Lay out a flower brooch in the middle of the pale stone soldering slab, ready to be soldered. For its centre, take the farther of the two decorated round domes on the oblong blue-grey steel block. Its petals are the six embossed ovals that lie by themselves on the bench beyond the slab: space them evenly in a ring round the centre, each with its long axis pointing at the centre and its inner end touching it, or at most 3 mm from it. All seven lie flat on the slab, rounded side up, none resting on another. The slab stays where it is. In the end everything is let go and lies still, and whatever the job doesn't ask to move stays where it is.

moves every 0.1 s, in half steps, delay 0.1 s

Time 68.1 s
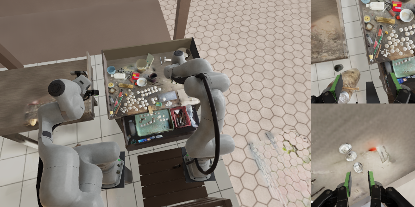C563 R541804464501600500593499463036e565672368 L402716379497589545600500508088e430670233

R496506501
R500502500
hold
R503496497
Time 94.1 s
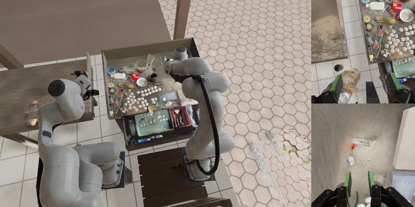C563 R542797466499600501529501404036e562670365 L402716379497589545600500508088e430670233

R491546523498492498500
R494544509
R495536505
R495520505
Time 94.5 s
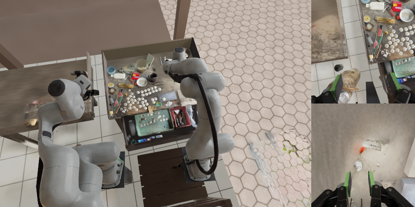C563 R541803470499600500532500405036e561676370 L402716379497589545600500508088e430670233

R494506507
R494498507
R494496507
R495496505
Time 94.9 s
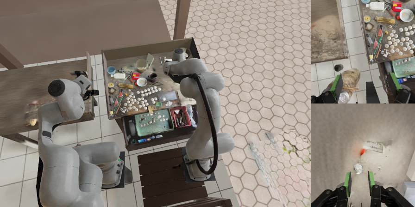C563 R541805470499600500532500405036e561677371 L402716379497589545600500508088e430670233

R495498505
R497498503
hold
hold
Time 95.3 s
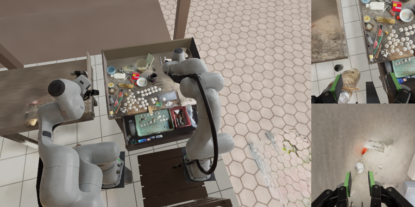C563 R541805470500600500533500406036e560677371 L402716379497589545600500508088e430670233

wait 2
R500508500e499506504
R500524500e500514510
R500530500e499518512
R500526502e500514510
R499516504
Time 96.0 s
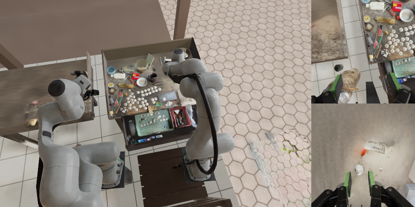C563 R541808470500600500533500406036e560678372 L402716379497589545600500508088e430670233

R499504504
hold
hold
hold
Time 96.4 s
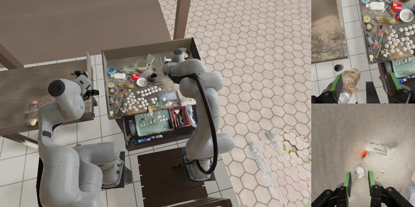C563 R541809470500600500533500406036e560680372 L402716379497589545600500508088e430670233

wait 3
R500502498500502500464
R500502498500502500464
R500502498500502500466
R500502498498502500481
